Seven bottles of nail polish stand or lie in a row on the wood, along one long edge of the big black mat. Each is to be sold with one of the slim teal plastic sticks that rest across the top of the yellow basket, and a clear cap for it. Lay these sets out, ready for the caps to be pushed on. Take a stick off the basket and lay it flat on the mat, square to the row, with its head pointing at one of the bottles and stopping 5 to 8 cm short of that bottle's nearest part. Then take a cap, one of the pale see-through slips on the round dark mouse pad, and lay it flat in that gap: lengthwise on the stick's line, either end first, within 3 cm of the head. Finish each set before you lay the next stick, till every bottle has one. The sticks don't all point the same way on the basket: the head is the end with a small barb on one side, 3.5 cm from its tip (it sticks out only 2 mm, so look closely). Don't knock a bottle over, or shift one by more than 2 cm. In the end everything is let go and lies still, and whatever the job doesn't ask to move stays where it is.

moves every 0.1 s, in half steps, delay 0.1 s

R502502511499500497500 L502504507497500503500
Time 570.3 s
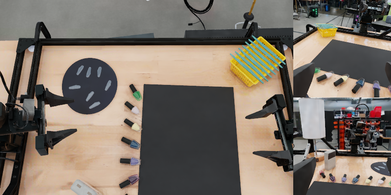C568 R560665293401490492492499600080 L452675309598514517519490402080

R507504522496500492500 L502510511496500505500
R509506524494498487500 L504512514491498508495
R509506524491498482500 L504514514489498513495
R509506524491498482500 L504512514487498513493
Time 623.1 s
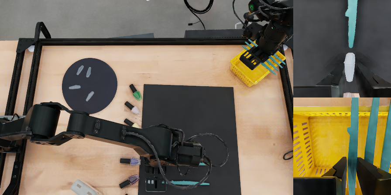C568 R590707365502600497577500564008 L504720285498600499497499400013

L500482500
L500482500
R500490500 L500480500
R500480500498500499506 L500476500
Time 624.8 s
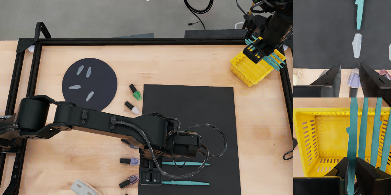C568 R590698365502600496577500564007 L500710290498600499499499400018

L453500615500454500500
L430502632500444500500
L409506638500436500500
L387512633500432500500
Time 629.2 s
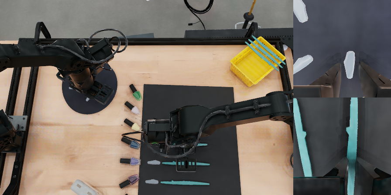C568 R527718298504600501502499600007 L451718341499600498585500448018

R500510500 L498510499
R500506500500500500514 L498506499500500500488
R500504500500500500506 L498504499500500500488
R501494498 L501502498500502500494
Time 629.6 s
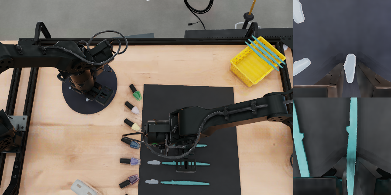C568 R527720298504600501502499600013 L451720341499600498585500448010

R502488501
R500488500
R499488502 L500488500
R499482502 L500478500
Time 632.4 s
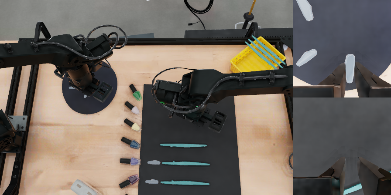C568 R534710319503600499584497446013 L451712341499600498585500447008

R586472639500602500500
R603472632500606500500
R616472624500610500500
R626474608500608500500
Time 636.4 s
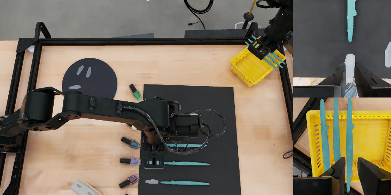C568 R593699369502600497424499435013 L503715299498600499497499400008

R498528499 L501522498
R498528499500498500500 L501518498
R498524499 L500512500
R499520502 L500508500
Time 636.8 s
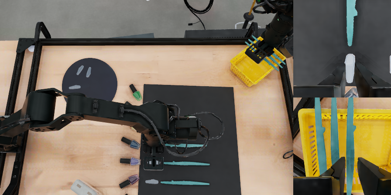C568 R593704368502600497424499435013 L503719299498600499497499400008

R500516500 L500504500500500500511
R501512498 L500502500500500500512
R501506498500500500494 L502490501500500500509
R500502500500500500494 L500478500
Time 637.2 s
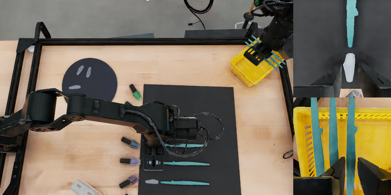C568 R593707368502600497424499435011 L503720299498600499497499400017

L501472498
L501470498
R500490500 L499476504
R500478500 L496480507
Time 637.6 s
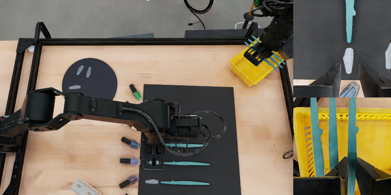C568 R592707368502600497424499435006 L502715299497600499497499400018

R499472502502500501506 L492482510
R500472500 L487482513
R500474500500484500500 L485482514
R500474500500468500500 L484482516
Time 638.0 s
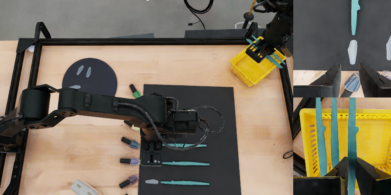C568 R592702369501600497425499434006 L501711301497600499497499400018

R499474502500458500500 L483482518
R498474499500458500500 L483482518
R500480500500458500500 L489486515
R500484500502458501500 L490488511
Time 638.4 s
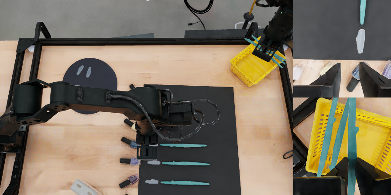C568 R592697369501600497446498416006 L498708305497600499497499400018

R500490500502438501500 L494494506
R500496500500416500500 L497498503
R500498500500406500500
R500500500500406500500
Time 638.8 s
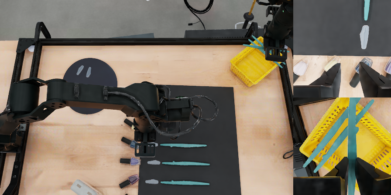C568 R592695369501600497491497400006 L497707306497600499497499400018

R500500500500408500500
R500500500500406500500
R499500502500406500500
R500500500500408500500
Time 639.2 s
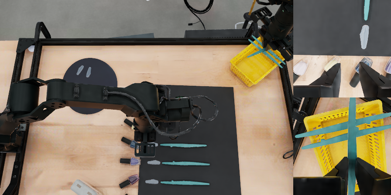C568 R593695368501600497553496415006 L497707306497600499497499400018

R500498500500422500500
R502500501500438500500
R502500501500468500500
R500500500500488500500
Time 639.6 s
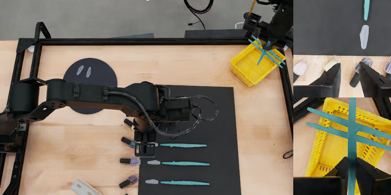C568 R593695369502600497587497452006 L497707306497600499497499400018

hold
hold
hold
L498502512500492500500
L486504548500474500500
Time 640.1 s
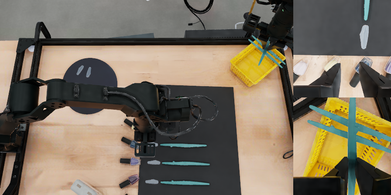C568 R593695369502600497589497454007 L497707306497600499497499400018

L467508592500452500500
L444512629502430501500
L418516648500414500500
L396518653500404500500
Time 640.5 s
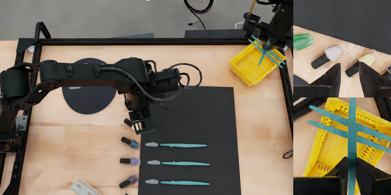C568 R593695369502600497589497454007 L488708325498600498534499406018

L375520644500400500500
L365522625500402500500
L367522601500408500500
L381520571500422500500
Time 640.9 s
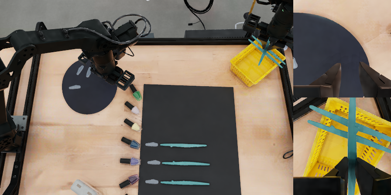C568 R593695369502600497589497454007 L464712353499600498586500448018

L404516546500440500500
L443508525500464500500
L478504509500486500500
L496502501
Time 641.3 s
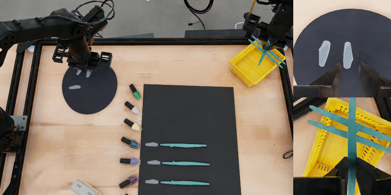C568 R593695369502600497589497454007 L448714361499600498598500483018

hold
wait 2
R492502497500496500500
R472504495500482500500
R444512490500460500500
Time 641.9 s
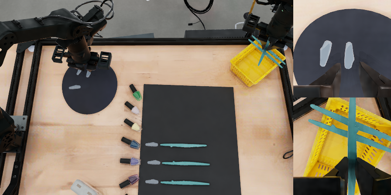C568 R592695368502600497590497456007 L448714361499600498599500483018

R416516480500440500500
R393522466500424500500
R379526451500412500500
R371530433500402500500
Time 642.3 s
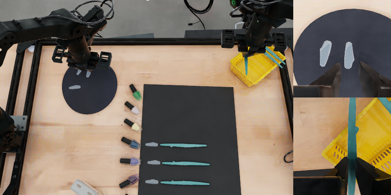C568 R574699363503600497600497498007 L448714361499600498599500483018

R366532415499398502500
R368534396499394502500
R381534384502394501500
R395534374502398501500
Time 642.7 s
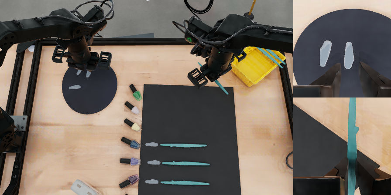C568 R549706345503600498576499565007 L448714361499600498599500483018

R411534375500406500500
R430530381500418500500
R451526397500432500500
R466520421500450500500
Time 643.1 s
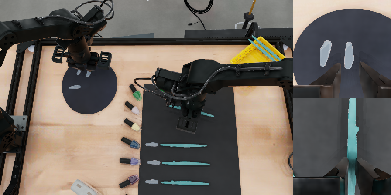C568 R532713321504600499523500597007 L448714361499600498599500483018

R480512453500470500500
R492504480500488500500
hold
hold
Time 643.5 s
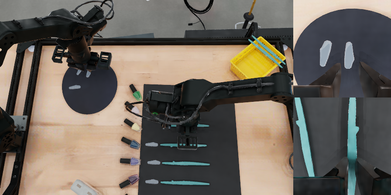C568 R529715313504600500505500600007 L448714361499600498599500483018

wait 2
R499512502 L500510500
R499522502 L500520500500502500500
R502518501 L502516501
R503514499 L500514500
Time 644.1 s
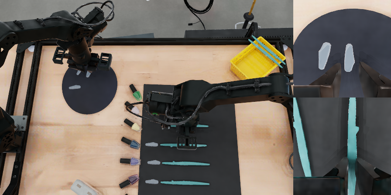C568 R529717313504600500505500600007 L448716361500600498598500482018

R501514498 L500514500
R501514498 L498514499
R500512500 L498510499
R500506500500500500514 L500506500500500500487
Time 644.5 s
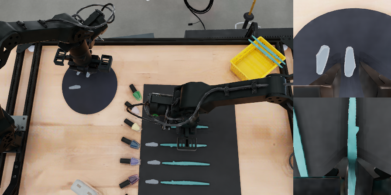C568 R529720313504600500505500600007 L448719361500600498598500482018

R500502500500500500507 L500504500500502500487
R500494500 L500502500499500502494
R500486500
R500488500
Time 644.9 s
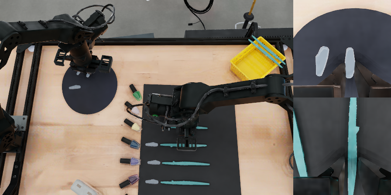C568 R529720313504600500505500600014 L448719361499600498598500482008

R498486499 L499488502
R500484500 L500478500
R501480503 L500470500
R505480504 L500470500
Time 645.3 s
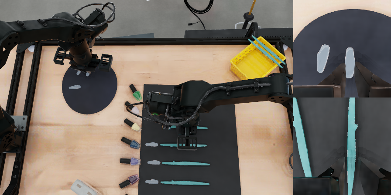C568 R529717313505600500505500600014 L448717361499600498598501482008

R506484506 L502474501
R508486507 L500480500
R505494504 L502490501
L502496501
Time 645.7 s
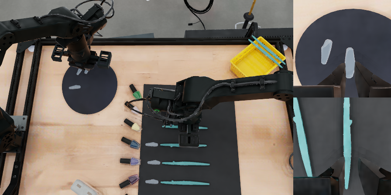C568 R530714314504600500505500600014 L448712361499600498598501482008

hold
hold
R503498510500502500500
R512492534500508500500
R524484565500516500500
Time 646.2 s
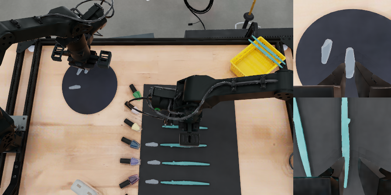C568 R531713315504600500506500600014 L448712361499600498598501482008

R542478594500524500500
R558472615500530500500
R580468626500534500500
R599464631500538500500
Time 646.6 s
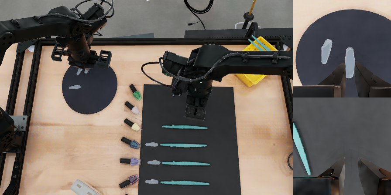C568 R540709335504600498524501597014 L448712362499600498598501482008

R616464624500542500500
R628466613502542501500
R638466597500542500500
R638468578500540500500
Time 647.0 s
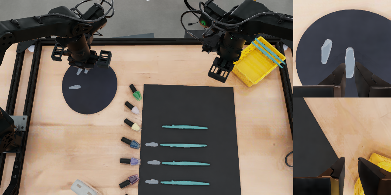C568 R563701359503600498551500586014 L448712362499600498598501482008

R633470558500536500500
R619476542500532500500
R600482528500526500500
R575484515500520500500
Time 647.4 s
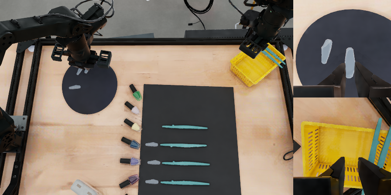C568 R589696370502600497570501571014 L448712362499600498598501482008

R544490507500512500500
R516496501
hold
hold
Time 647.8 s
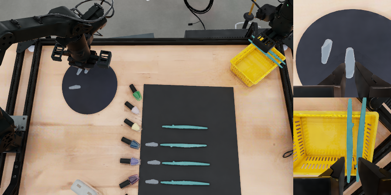C568 R596694372502600496576501565014 L448712361499600498598501482008

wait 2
L511498498501508498500
L539496490500526500500
L580494476500548500500
L612492458500570500500
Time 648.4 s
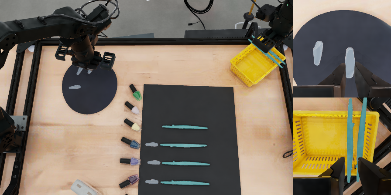C568 R596694372502600496576501565014 L453712360499600498596500471008

L634492434500586500500
L647494410500596500500
L644498386500598500500
L633500370501598498500
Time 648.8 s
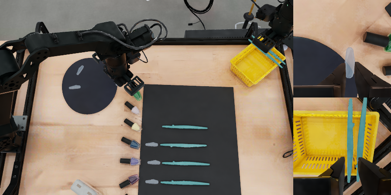C568 R596694372502600496576501565014 L480711346498600498562500422008

L611504365500592500500
L585504373500580500500
L559504395500560500500
L533504435500536500500
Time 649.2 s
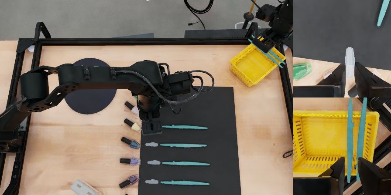C568 R596694372502600496576501565014 L500712320498600499507499400008

L513502475500514500500
L501500496
hold
hold
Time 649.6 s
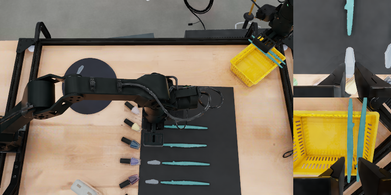C568 R596694372502600496576501565014 L503712314497600499496499400008

hold
R500512500 L501508498
R500520500 L500518500
R503526499 L500524500
R502526501 L499526502
R503528499 L499522502
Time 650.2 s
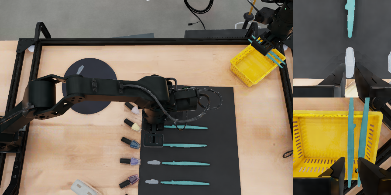C568 R596698371502600497576501566014 L503716314498600499496499400008

R500526500 L498520499
R503526499 L498516499
R503526499 L500512500
R501524498 L500506500500500500512
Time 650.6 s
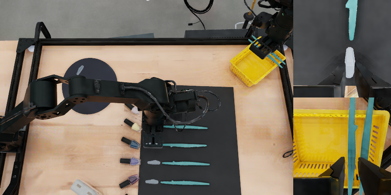C568 R597703371502600497576501566014 L503719314498600499496499400008

R500520500 L498504499500500500512
R500516500 L498492499499500502508
R500512500 L500480500
R500506500500500500493 L502472501
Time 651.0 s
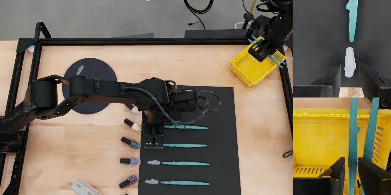C568 R597706371502600497576501566014 L503718314498600499496499400018

R500502500500500500493 L498472499
L497476501
L493480502
R500490500 L487482506
